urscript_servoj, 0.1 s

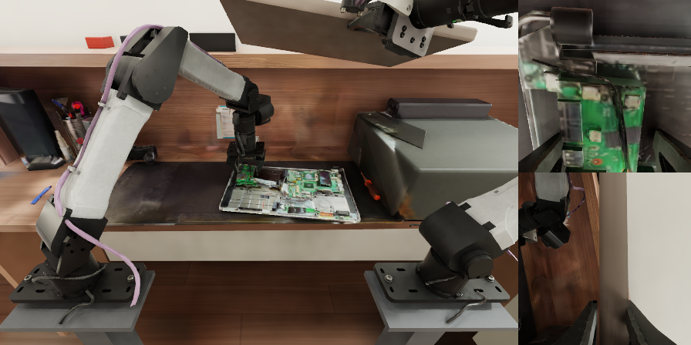R joints 94 46 70 -50 65 -50, 141 -135 420, 88 44 -18, 29 -18 94, 17. L joints -38 131 101 -54 -2 -33, 368 36 24, 10 -3 -99, -7 -100 2, 56. Camera -249 2 417, 84 0 -54, 0 -100 0
servoj([1.6431, 0.7943, 1.2144, -0.8654, 1.1405, -0.8698]) # right
rq_move(207) # right
servoj([-0.6575, 2.2905, 1.7621, -0.9434, -0.0343, -0.5819]) # left
rq_move(96) # left

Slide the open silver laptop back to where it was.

rq_move(255) # right
servoj([-0.6247, 2.2123, 1.7306, -0.9194, -0.0662, -0.5513]) # left
rq_move(127) # left
